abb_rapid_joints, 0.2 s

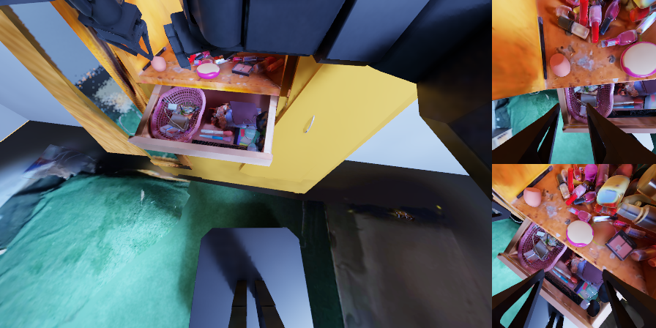R joints -91 1 85 -94 -75 -65 69, 606 120 83, 56 24 -79, 45 -89 4, 89. L joints 110 -51 -109 95 95 27 -65, 649 297 80, 44 1 -90, -25 -96 -14, 41. Torso joints 100. Base. Camera 217 26 247, 50 0 -87, 0 -100 0
T_ROB_R: MoveAbsJ [-91.2,1.0,85.3,-93.8,-75.2,-65.5,68.9], vmax, fine, tool0;
T_ROB_R: g_MoveTo 89.5;
T_ROB_L: MoveAbsJ [110.0,-51.2,-108.6,95.3,95.1,27.0,-64.7], vmax, fine, tool0;
T_ROB_L: g_MoveTo 40.9;
Set_torso [100.0];
Set_base [0.0,0.0,0.0];

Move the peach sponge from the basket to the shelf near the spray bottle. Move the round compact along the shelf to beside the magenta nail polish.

T_ROB_R: MoveAbsJ [-91.2,1.1,85.4,-94.0,-75.2,-65.5,68.9], vmax, fine, tool0;
T_ROB_R: g_MoveTo 89.8;
T_ROB_L: MoveAbsJ [110.1,-51.5,-108.5,95.4,95.0,27.0,-64.7], vmax, fine, tool0;
T_ROB_L: g_MoveTo 41.9;
Set_base [-0.1,0.0,0.0];
